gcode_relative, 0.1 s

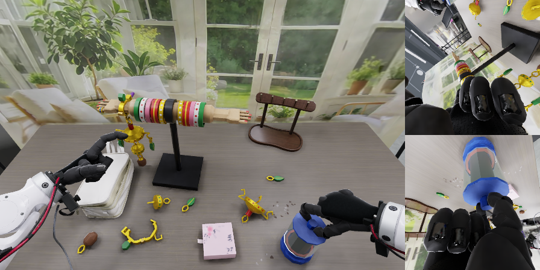R 337 -285 151, -15 47 -87, -95 -30 0, 19, tips -14 -136 204, -4 -156 196, -10 -117 108, 4 -115 106, 15 -113 96. L 436 199 258, -11 -99 4, 99 -11 -8, 93, tips -66 102 194, -46 217 193, -8 129 111, 4 125 96, 20 119 86. Camera 87 -21 690, 73 2 -68, 2 -100 -1

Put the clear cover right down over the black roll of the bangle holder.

T1 G91 G1 X0.2 Y-0.1 Z-0.9 A0.0 B0.0 C0.0 S0.4
